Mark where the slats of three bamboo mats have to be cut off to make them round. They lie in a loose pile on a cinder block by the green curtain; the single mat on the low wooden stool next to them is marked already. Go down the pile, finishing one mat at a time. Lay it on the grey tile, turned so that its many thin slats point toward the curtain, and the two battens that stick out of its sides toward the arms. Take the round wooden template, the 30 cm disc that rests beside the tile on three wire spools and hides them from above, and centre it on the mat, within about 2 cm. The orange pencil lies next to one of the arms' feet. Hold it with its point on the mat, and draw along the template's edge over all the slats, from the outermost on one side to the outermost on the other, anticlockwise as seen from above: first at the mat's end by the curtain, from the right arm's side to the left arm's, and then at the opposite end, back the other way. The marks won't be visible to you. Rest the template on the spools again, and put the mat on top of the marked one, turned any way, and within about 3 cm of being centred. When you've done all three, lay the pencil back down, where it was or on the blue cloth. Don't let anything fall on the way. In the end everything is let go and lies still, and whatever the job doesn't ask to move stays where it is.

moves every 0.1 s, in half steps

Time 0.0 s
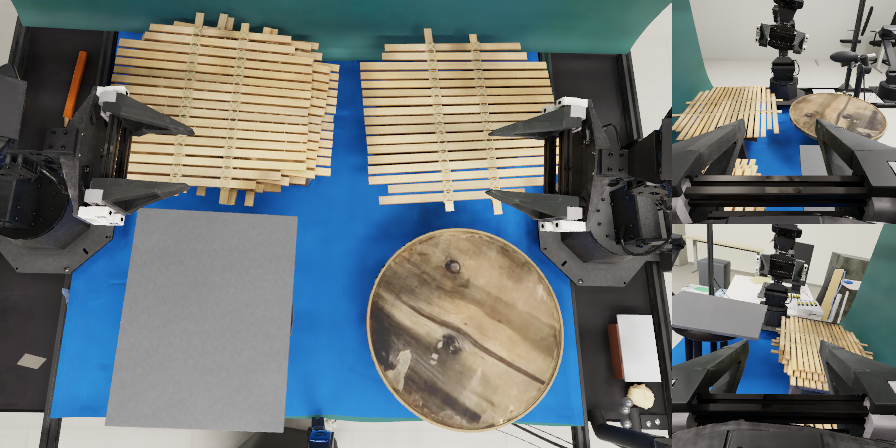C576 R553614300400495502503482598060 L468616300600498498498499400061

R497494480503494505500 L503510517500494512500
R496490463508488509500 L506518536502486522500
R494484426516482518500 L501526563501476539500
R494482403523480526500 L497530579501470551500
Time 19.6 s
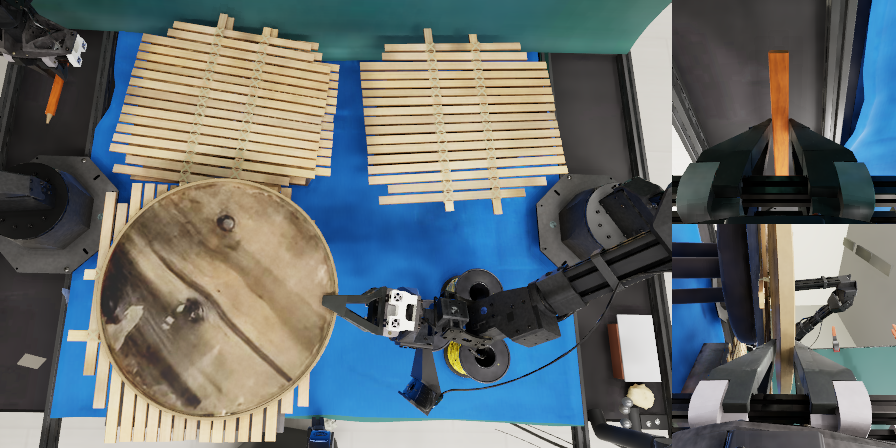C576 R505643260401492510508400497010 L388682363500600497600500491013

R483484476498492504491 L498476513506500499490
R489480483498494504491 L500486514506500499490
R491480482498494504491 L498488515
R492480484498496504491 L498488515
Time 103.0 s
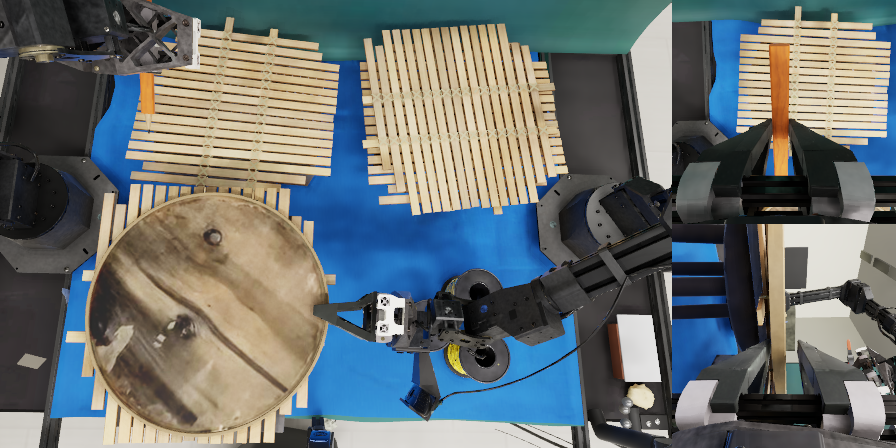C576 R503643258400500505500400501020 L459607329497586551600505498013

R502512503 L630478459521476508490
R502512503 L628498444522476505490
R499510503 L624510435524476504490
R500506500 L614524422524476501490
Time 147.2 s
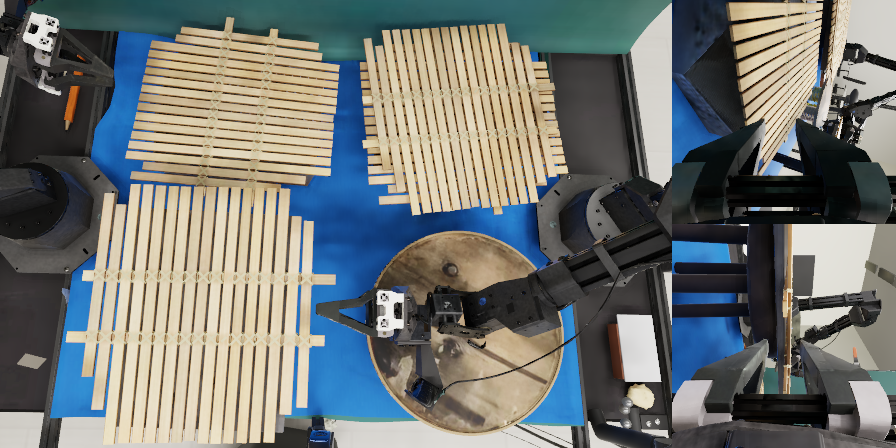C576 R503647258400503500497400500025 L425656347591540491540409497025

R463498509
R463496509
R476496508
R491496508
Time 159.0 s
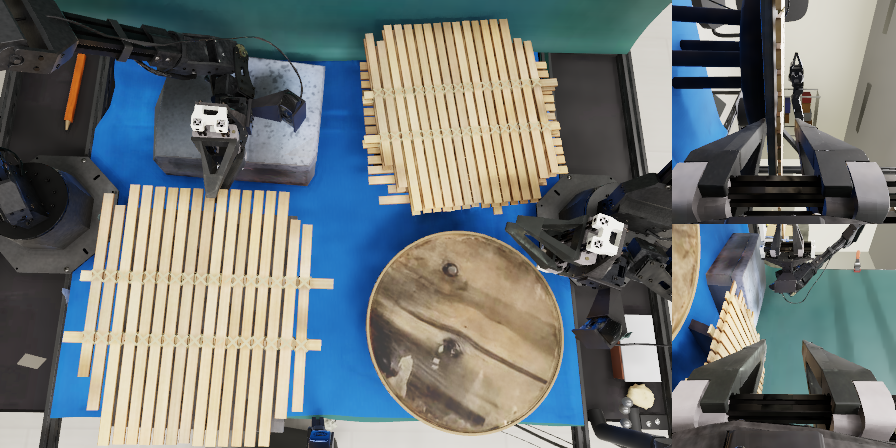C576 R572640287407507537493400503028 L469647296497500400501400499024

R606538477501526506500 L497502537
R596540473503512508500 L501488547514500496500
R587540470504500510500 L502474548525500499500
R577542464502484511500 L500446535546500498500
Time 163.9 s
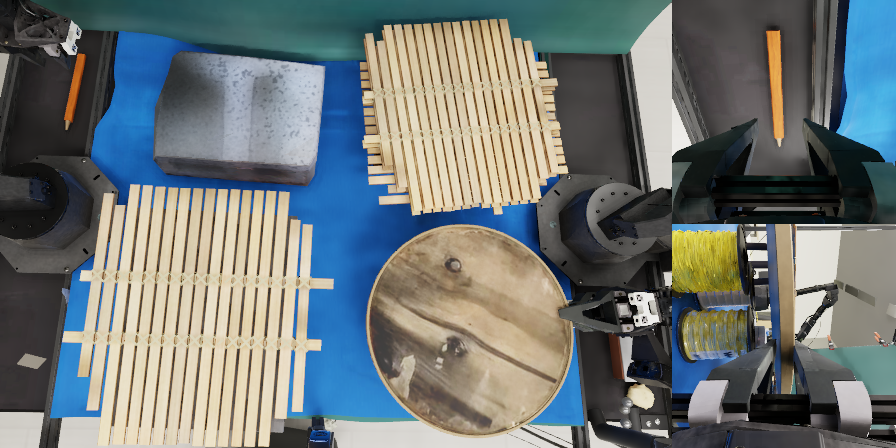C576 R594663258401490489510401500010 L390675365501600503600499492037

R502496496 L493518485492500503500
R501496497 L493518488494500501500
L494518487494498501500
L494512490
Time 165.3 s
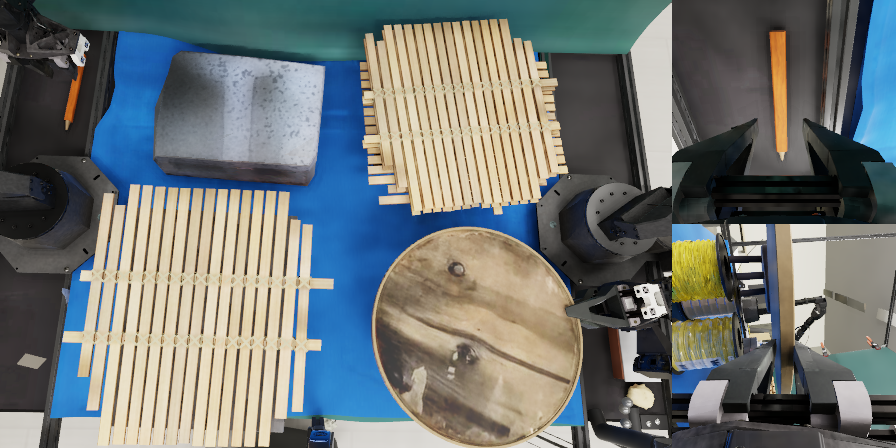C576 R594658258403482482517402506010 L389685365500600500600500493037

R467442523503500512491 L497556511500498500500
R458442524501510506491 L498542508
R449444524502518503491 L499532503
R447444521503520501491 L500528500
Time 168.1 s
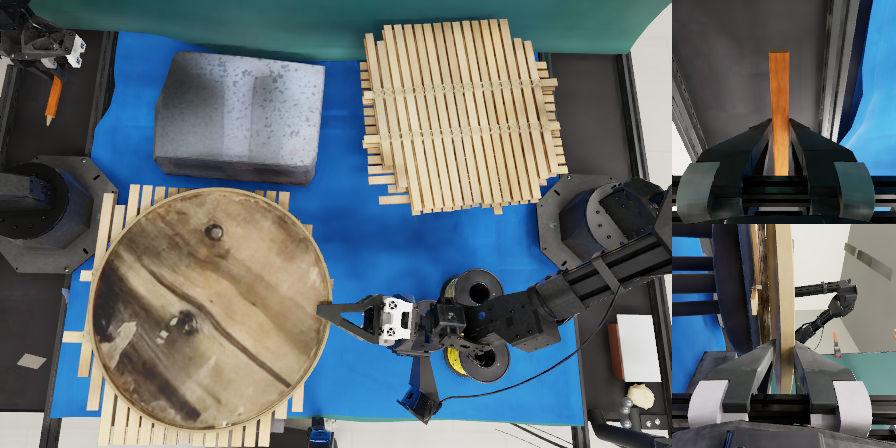C576 R504641258401493508507400499010 L388682362500600497600500495013

R489474486499496506491 L498486515
R488474489497496507491 L500488514
R489474490499496506491 L499490510
R491474489497496507491 L500494507
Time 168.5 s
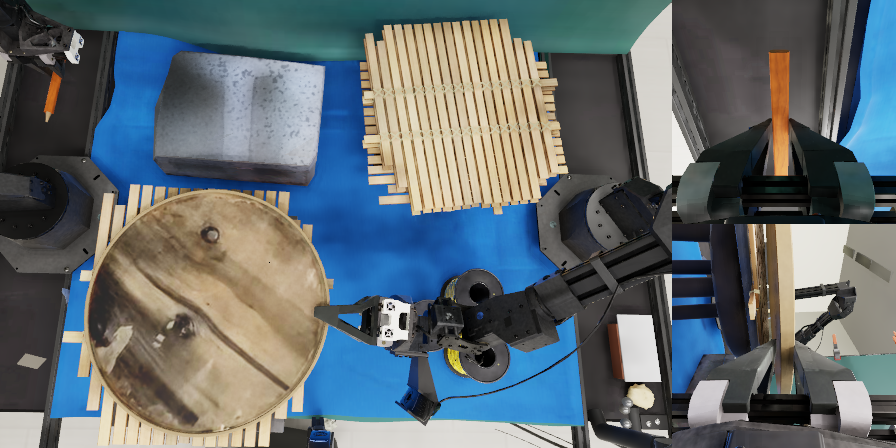C576 R503641257401492508508400499010 L388680363500600499600500495013

R495478491 L499496503
R499484494
R499488498
R501488497
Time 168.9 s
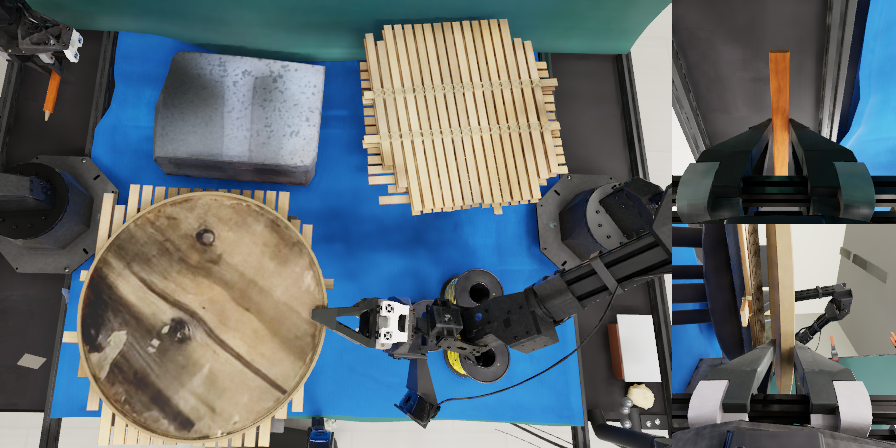C576 R502639256401491507509400499010 L388680364500600500600500495013

R501492497
R501492497
R500492500
R500494500
R500494500
hold
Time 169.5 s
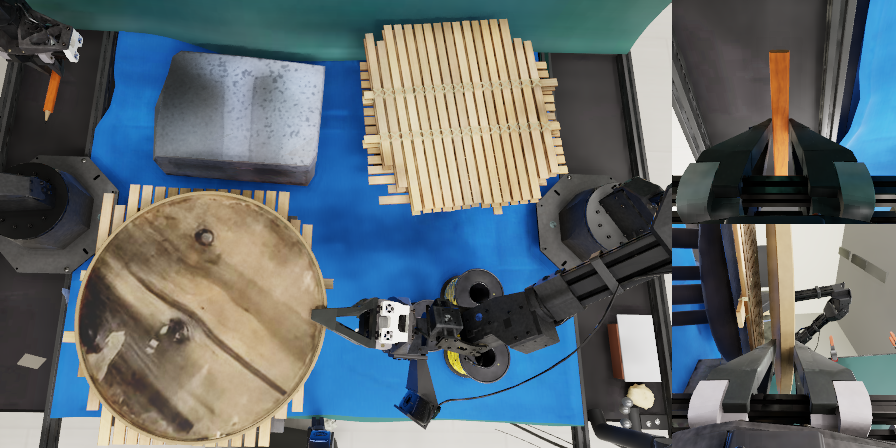C576 R502638256401490507510400500010 L388680364500600500600500495013

hold
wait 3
R501504502 L501480497
R501508502 L502458496
R499512503500502500491 L507422493
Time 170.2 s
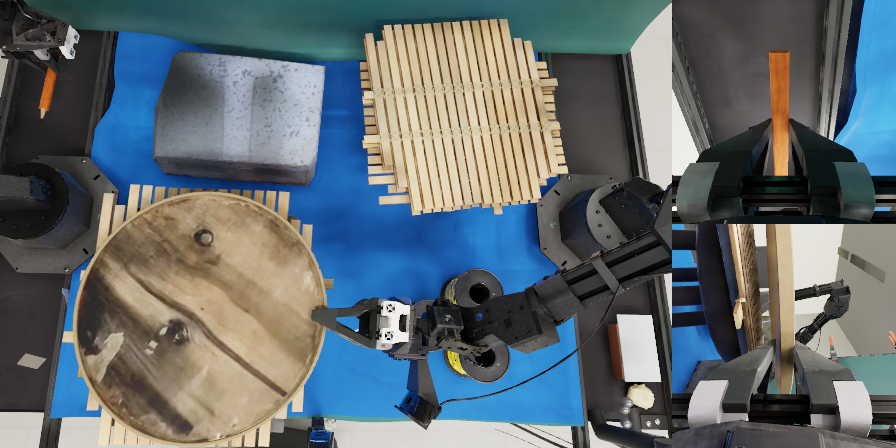C576 R502638256401489506511401500010 L388675363500600500600500495013

R500518504 L514396492
R500524504 L543386490503506505490
R499530506503504498491 L569388490506510510490
R499536506503502493491 L599402488511516517490
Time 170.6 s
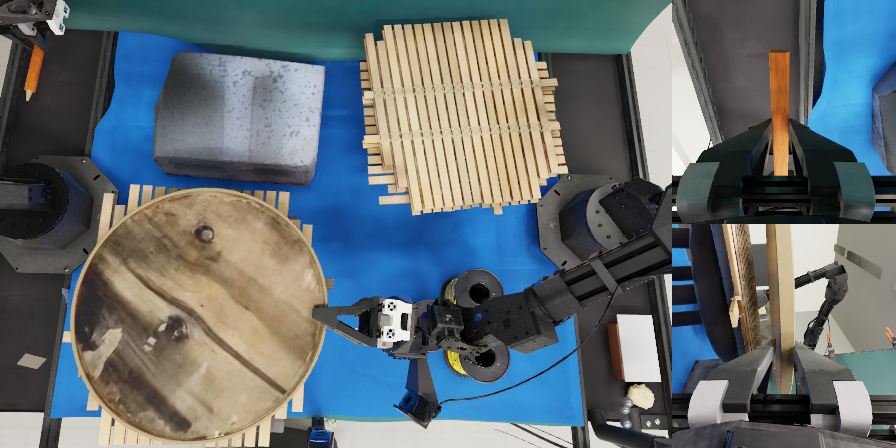C576 R502638257401488508513401501010 L396656361496600503600504493013

R499538503504502491491 L611412485516518518490
R499538503502502485491 L616418475519516516490
R499540503502500480491 L613420465525516513490
R500538500502500477491 L605420454529512508490
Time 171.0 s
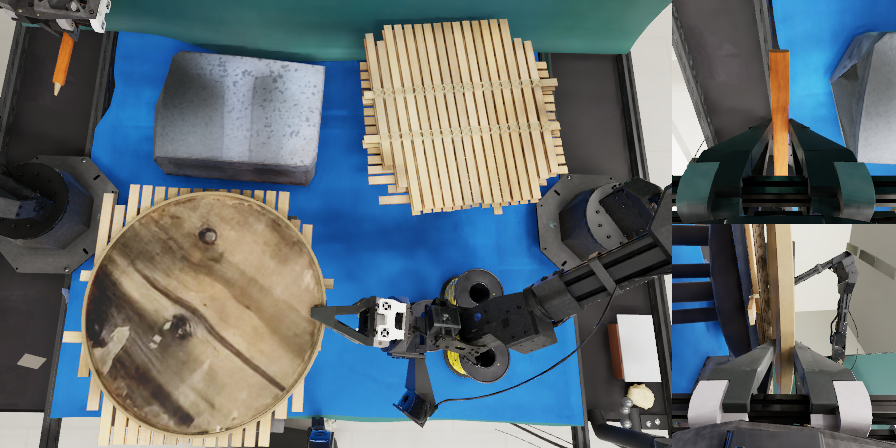C576 R502641257400494508506400501010 L416641356489598516598513487013

R501526502502500480491 L600418445532512502490
R502526503502500485491 L588414434532510494490
R501526502503502489491 L579412425532508487490
R503524501502502492514 L577412424530504484490
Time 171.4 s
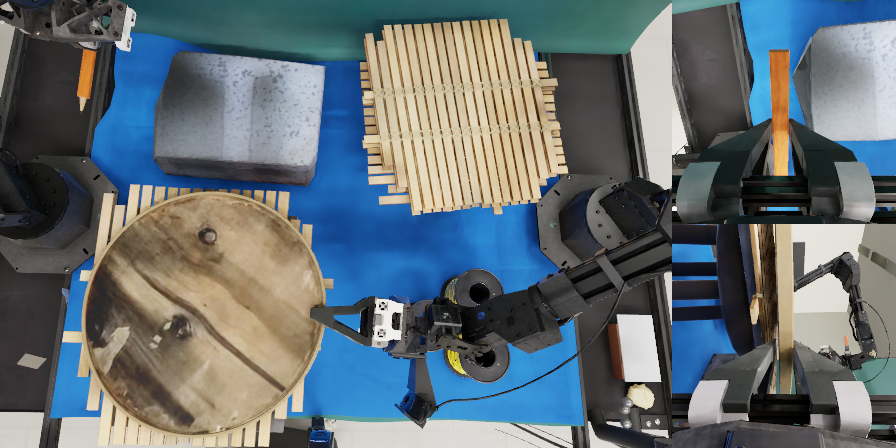C576 R502641257400499508501400501010 L431627343495594534599510486013

R501522502500500493511 L583414425528500485490
R501520502503500493508 L594420435527496490490
R503520501503500493500 L603424443525492494490
R503518501 L615434457523488502490
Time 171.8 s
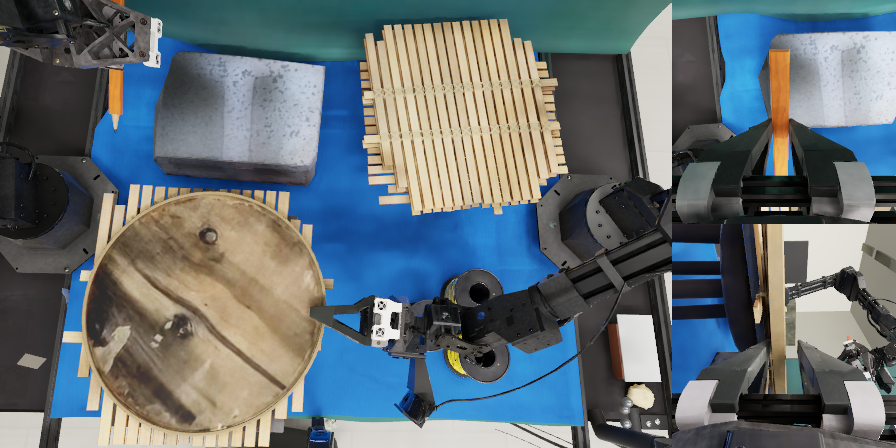C576 R502642257400500508500400501020 L445614333501589545599503490013

R501516502 L623438466520484506490
R501514502 L629458465520480506490
R501512502 L631476457522476505490
R501510502 L627496440522476505490
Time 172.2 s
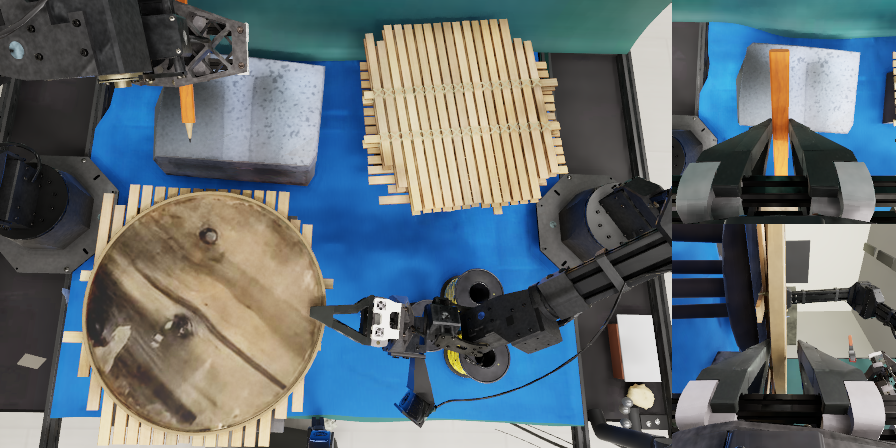C576 R502643257400501508499400501020 L470605325492583555600506505013

R501510502 L623508429524476504490
R501508502 L612522419526478500490
R502508499 L602530411525478499490
R502508499 L582536409524480497490
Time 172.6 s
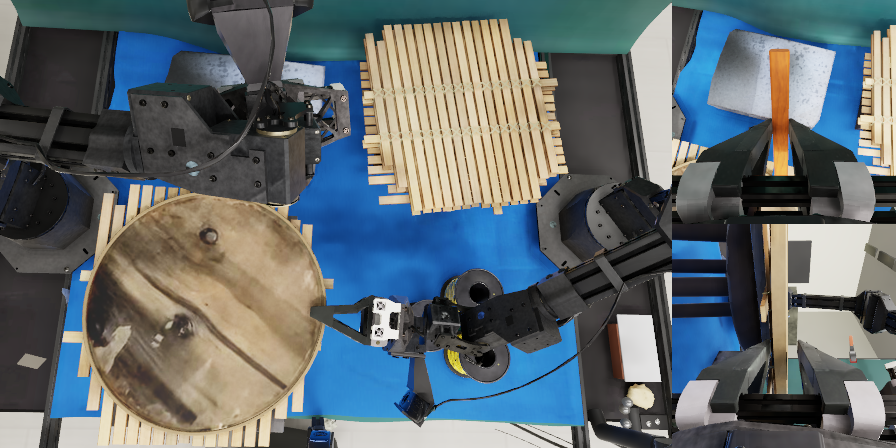C576 R502643257400502508498400501020 L490610311483575564598505520013

R500504500 L566540412523482495490
L540538435517486497490
L521536454512490497490
L505534474508494497490
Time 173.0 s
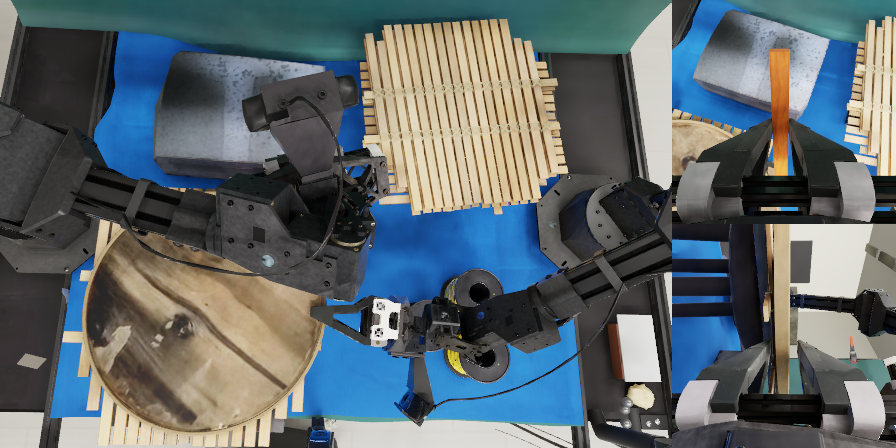C576 R502644257400502508498400500020 L497618301479570568596502528013

L496536486
L492538491
L489534490
L488514491
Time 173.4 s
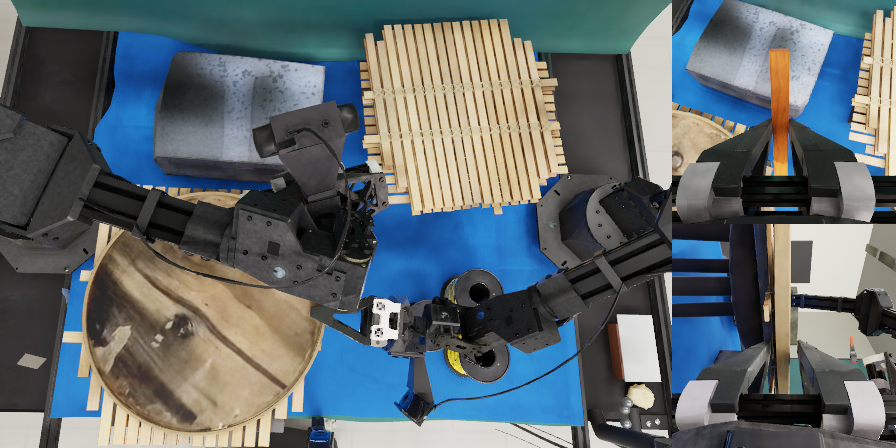C576 R502644257400502508498400500020 L498625300478569569596502529013

L487496494
L488486496
L490484495
L491484496
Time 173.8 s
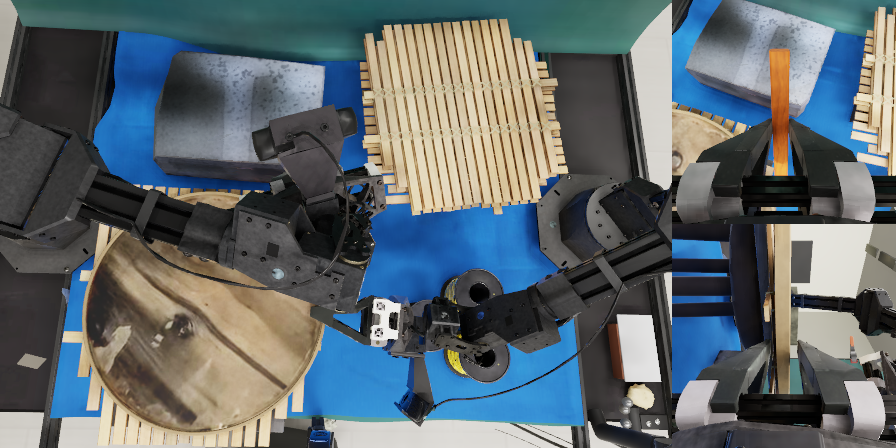C576 R502644257400502508498400500020 L497626300478569569596502529013

L491486496
L492488495
L494492499
hold
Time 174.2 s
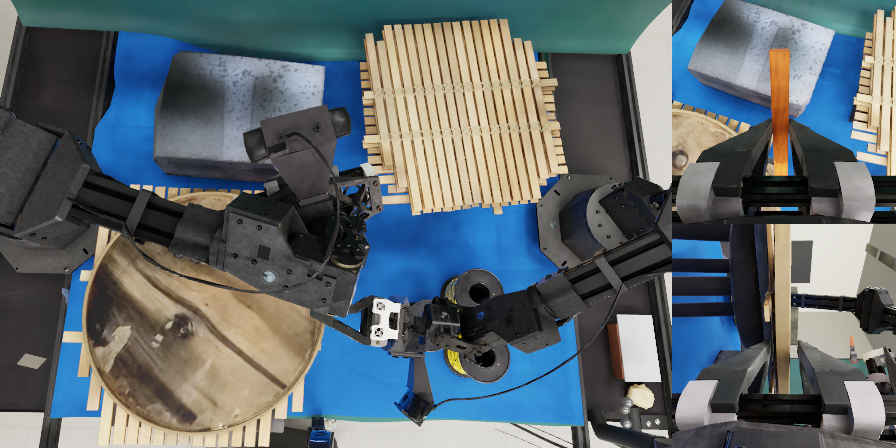C576 R502644257400502508498400500020 L496625299479569569596501528013

hold
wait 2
R500500500498500501495 L497510499500500500506
R500502500500500500495 L494518499
R500502500500500500492 L496522500
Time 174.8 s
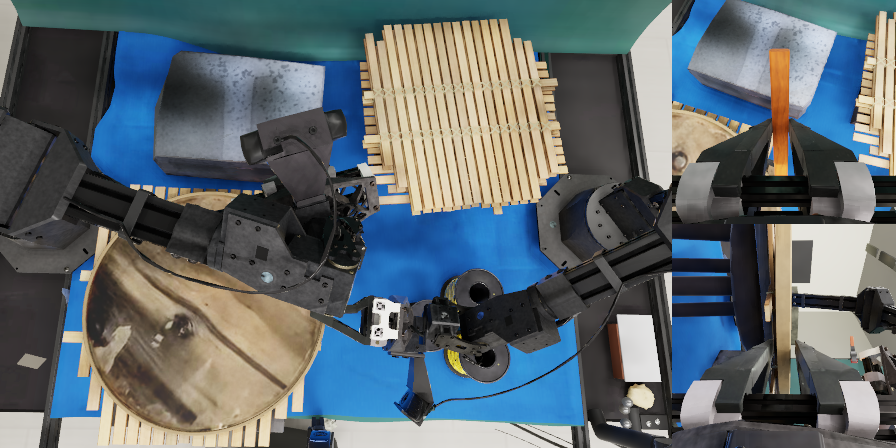C576 R502644257400502508498400500015 L496626300479569570596500529013

R500500500498500501493 L494522501
R500500500498500501494 L496518505
R500500500500500500495 L497516507
R500498500500500500495 L498510504
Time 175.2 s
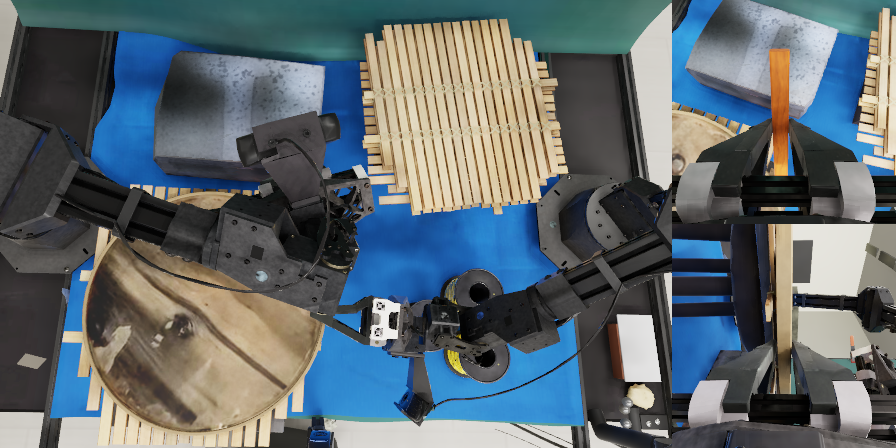C576 R502644257400502508498400500010 L495628300480569570596500528013

R500500500500500500495 L499510503
R500500500500500500506 L500508500
L500508500
L502508499
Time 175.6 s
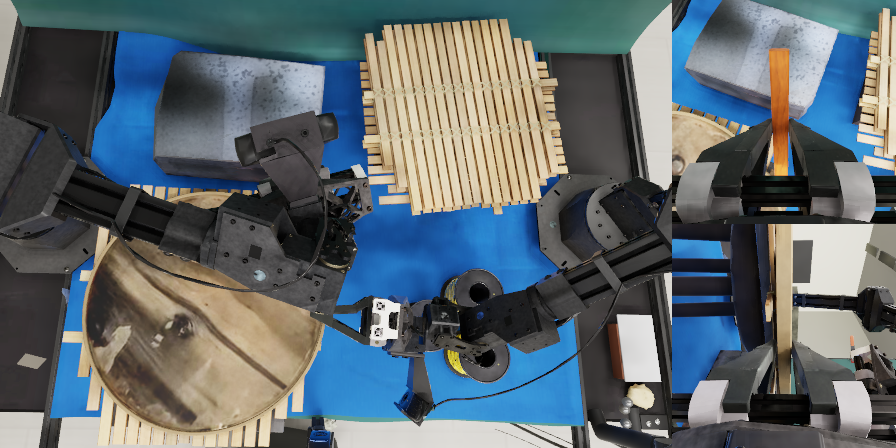C576 R502644257400502508498400500010 L494629300480569570596500528013

L502508499
L503506501
L503506501
L503504501
L502504499
L502504499
L500504500
L502504499
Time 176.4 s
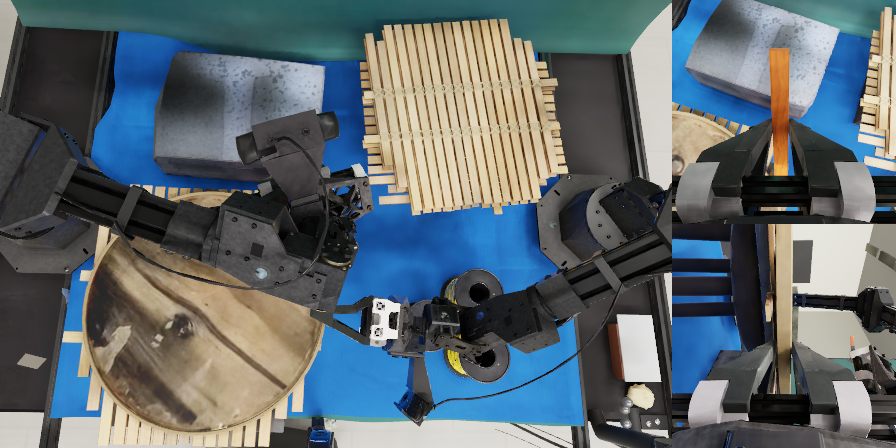C576 R502644257400502508498400500010 L495629300479569569596500529013

hold
hold
hold
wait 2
L492500510
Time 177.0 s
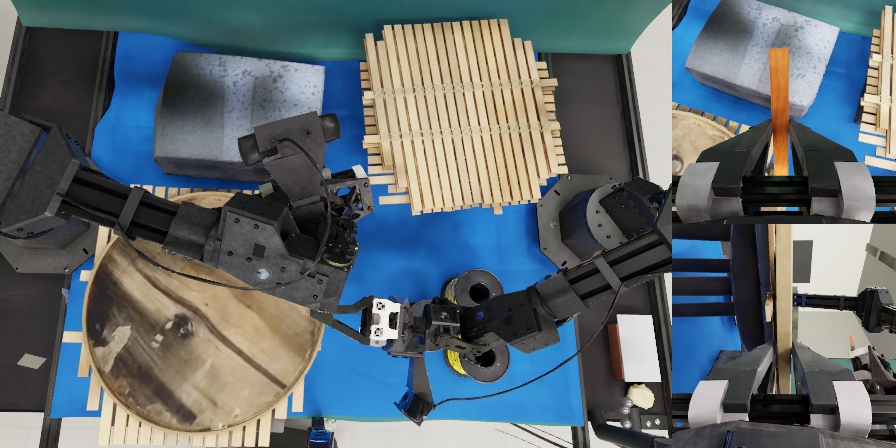C576 R502644257400502508498400500010 L495630300479569569596501528013

L482500520
L473496529
L470492531
L467488534499496498500
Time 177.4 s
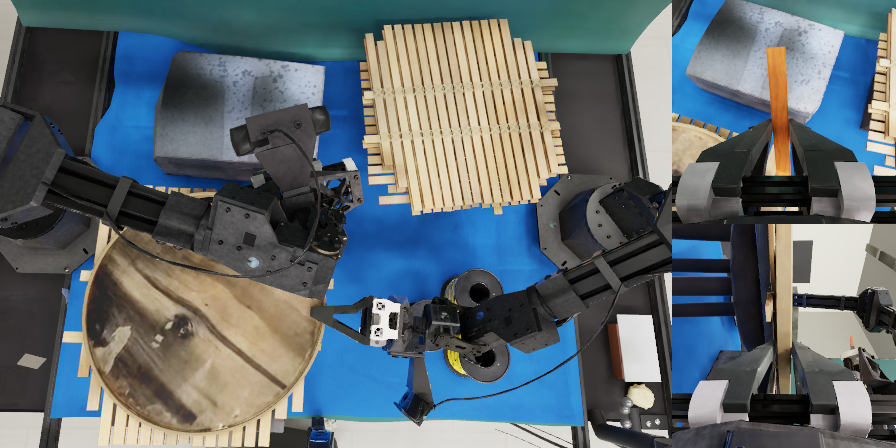C576 R502644257400502508498400500010 L491632304479569570596502528013

L466488533
L466488533
L466490533
L465488531
